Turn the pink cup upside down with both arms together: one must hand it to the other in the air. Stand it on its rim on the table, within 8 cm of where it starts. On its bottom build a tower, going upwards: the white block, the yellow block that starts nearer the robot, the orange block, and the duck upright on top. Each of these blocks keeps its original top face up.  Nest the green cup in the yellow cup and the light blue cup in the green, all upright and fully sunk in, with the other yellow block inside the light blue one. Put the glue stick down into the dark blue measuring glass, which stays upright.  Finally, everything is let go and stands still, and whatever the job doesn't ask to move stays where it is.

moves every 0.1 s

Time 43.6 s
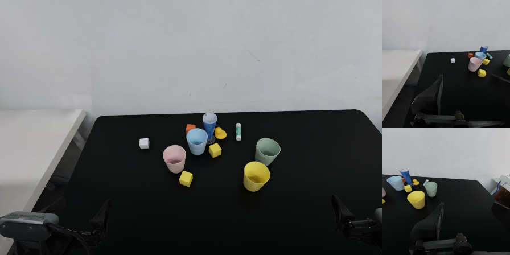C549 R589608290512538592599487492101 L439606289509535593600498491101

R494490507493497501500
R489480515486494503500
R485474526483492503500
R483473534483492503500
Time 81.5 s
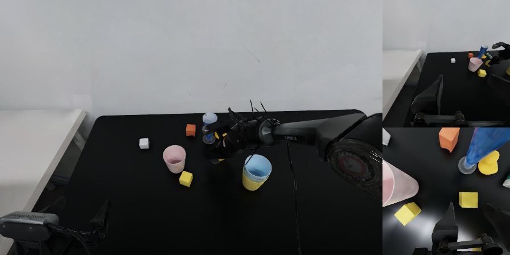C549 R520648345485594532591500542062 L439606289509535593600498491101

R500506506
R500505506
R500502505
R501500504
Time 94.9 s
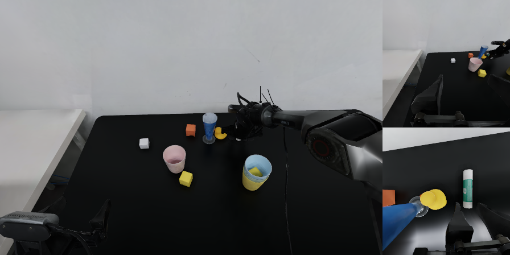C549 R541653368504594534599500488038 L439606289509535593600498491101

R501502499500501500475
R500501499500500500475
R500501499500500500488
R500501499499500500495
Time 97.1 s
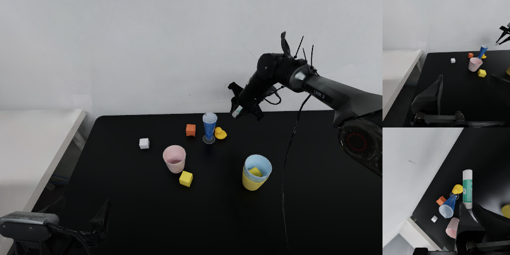C549 R533618367473593523558535426018 L439606289509535593600498491101

R479467493491513520500
R478468493491512520500
R478470493490511521500
R477472493490510521500
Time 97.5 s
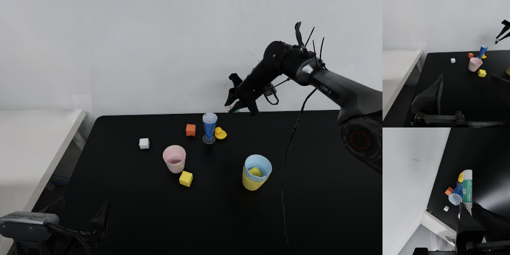C549 R526611366457588519538537415018 L439606289509535593600498491101

R477474493489510521500
R477477494489510521500
R478480495488509521500
R478483497488509521500
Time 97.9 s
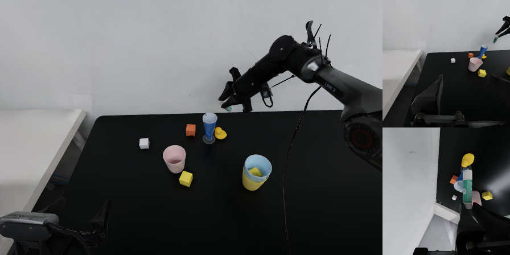C549 R520605365441579517519534408018 L439606289509535593600498491101

R480486499487509521500
R481487500487509521500
R482488501487509521500
R483488503487509520500
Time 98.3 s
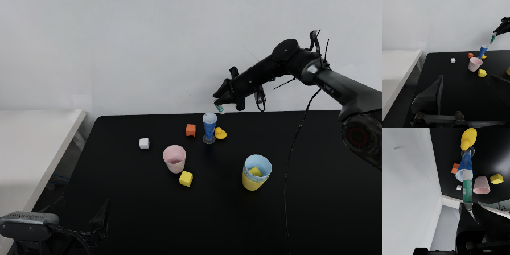C549 R515603366428568515504525403018 L439606289509535593600498491101

R485489504487509520500
R487491505488508519500
R490491504491507515500
R492495504492506512500
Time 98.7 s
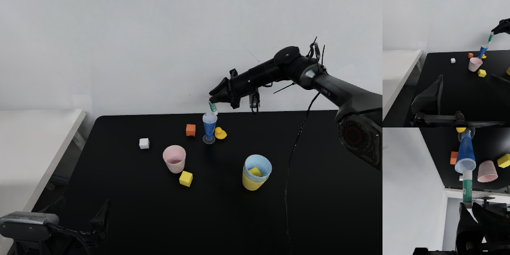C549 R511601367418555514491511401018 L439606289509535593600498491101

R494498504493505511500
R494500505493505511500
R495501505493505511500
R496499504495503508500
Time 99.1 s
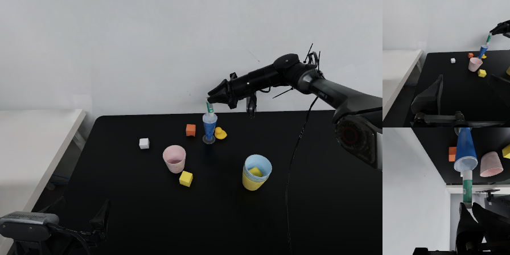C549 R510603369414549515485502401018 L439606289509535593600498491101

R497497502497502505500
R497495500499501503500
R497493500
R497493500
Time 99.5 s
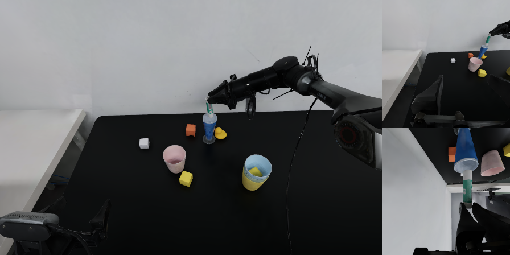C549 R510604369413548515483501401018 L439606289509535593600498491101

R497493499
R498493499
R498495500
R499496500
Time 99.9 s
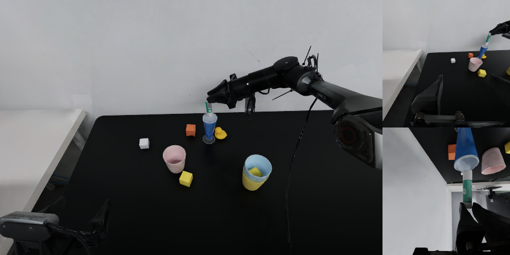C549 R510603369413546515483500401018 L439606289509535593600498491101

R499497500
R499497500
R499504500
R499511500499500500500
R499526500
R499536500
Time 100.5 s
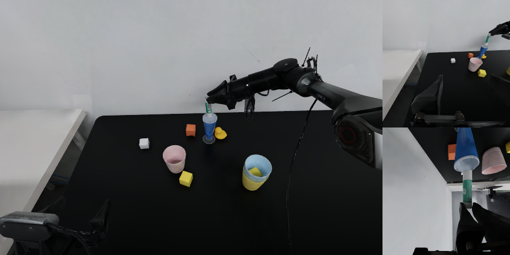C549 R509605369412545516482500402018 L439606289509535593600498491101

R499541500
R499532500
R499527500
R499523499
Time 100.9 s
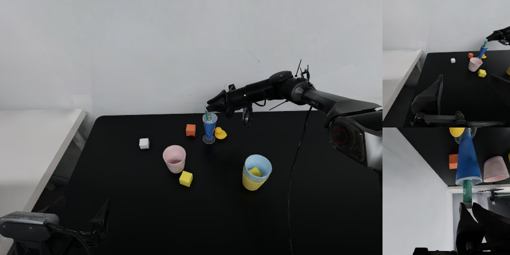C549 R510614370413546516481500402018 L439606289509535593600498491101

R500523499
R500523498
R499521498
R499519498
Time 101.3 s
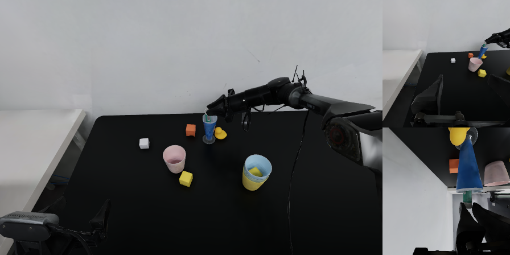C549 R510618370413546516481500402018 L439606289509535593600498491101

R500518498
R500517498
R499517498
R499515498
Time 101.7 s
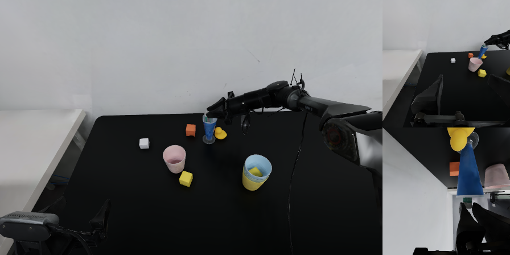C549 R510621370413546517481500402018 L439606289509535593600498491101

R499512498
R500509497
R500508497
R500508497
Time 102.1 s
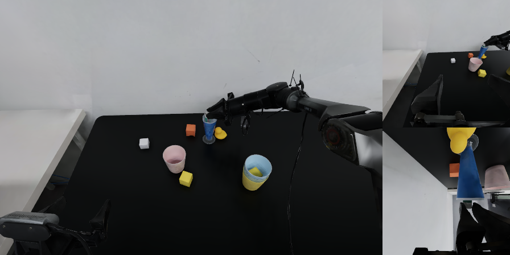C549 R510622370413546516481500402018 L439606289509535593600498491101

R499507498
R499507498
R500505498
R500502499
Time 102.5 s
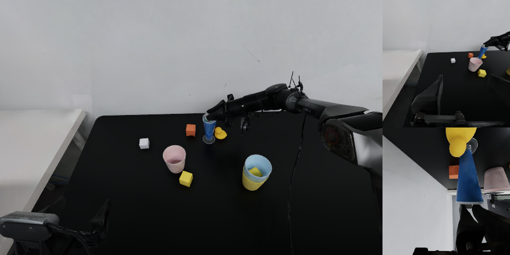C549 R510624370413546516482499402018 L439606289509535593600498491101

R500501500500499501514
R500501500500499501507
hold
hold
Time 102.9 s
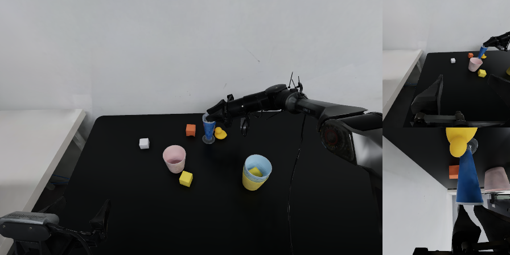C549 R509624370413546516482499402025 L439606289509535593600498491101

hold
hold
hold
hold
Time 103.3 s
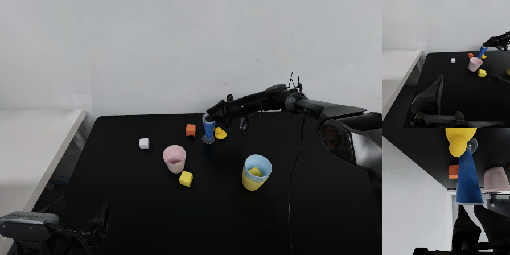C549 R509624370412545515483499402025 L439606289509535593600498491101

hold
R500488499 L507494508495504502500
R500477499 L513488516490508504500
R505464498505499499500 L520484525490510505500
R510454497510497499500 L524483531492511505500
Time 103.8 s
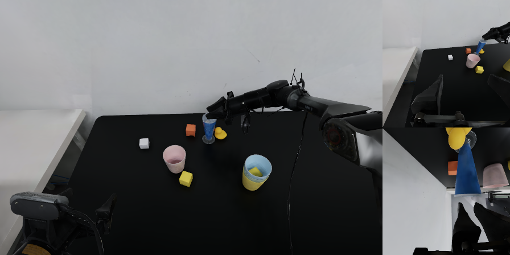C549 R509618369412545515484501401025 L443605294514547587599500484101

R512458497511497499500 L521488527494510504500
R516468495512496499505 L524493528494510504500
R519476493513496499505 L527498529494510505500
R519480493514495498500 L528499529495510505500
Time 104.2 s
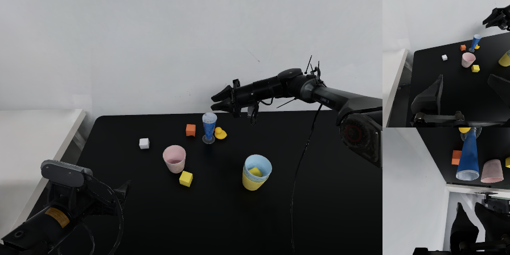C549 R514608368411543516489515402029 L450604303521556580596504472101

R518479493515495499517 L530503529495510504500
R517477493515495499517 L531508529495509503500
R517477492516495499508 L533511529494509502500
R517477492516496500518 L532514529495508501500
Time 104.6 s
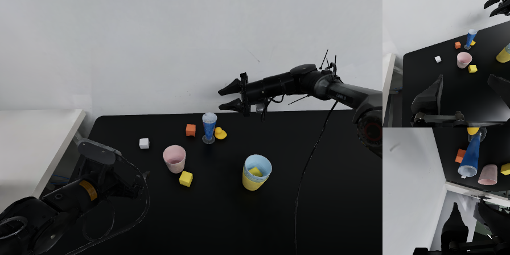C549 R519602366411542518496531405050 L459608312526564572592505462101

R516477491516496500517 L531517529496508501500
R516477491516496500508 L529519529497507500500
R516477491516496499517 L527520528498506499500
R515478490516496499517 L526522528498505499500
